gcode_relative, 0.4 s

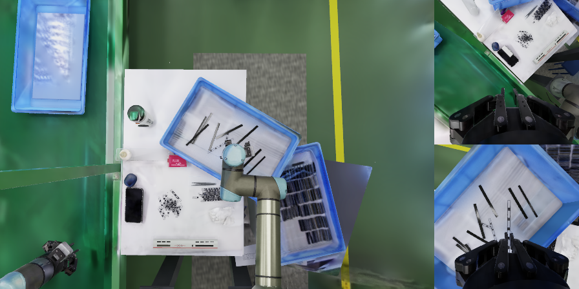R 709 -132 124, 0 0 -100, -98 -21 0, 7. L 369 440 349, 0 1 -100, -72 -70 0, 23. Camera 707 -73 1323, 4 0 -100, 0 -100 0

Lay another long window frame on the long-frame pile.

T1 G91 G1 X-92.4 Y38.3 Z23.0 A0.0 B0.1 C-3.9 S6.4
T2 G91 G1 X0.0 Y0.0 Z0.0 A0.0 B0.0 C0.0 S22.7
